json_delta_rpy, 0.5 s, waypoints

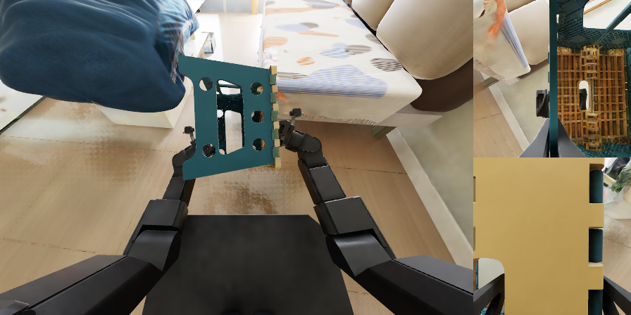R 549 -58 446, 34 92 19, 51 -1 -86, 80. L 550 92 391, 37 -86 36, -51 13 85, 5. Base. Camera 218 24 809, 51 1 -86, 0 -100 -1

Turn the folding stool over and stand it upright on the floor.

{"right": {"position": {"x": 0.4, "y": -0.4, "z": -2.9}, "rotation": {"roll": -0.5, "pitch": 0.4, "yaw": -0.2}, "grip": 0.26}, "left": {"position": {"x": 0.0, "y": 0.0, "z": 0.2}, "grip": 0.00}, "base": {"forward": -0.3, "left": 0.2, "turn_left": 0.0}}
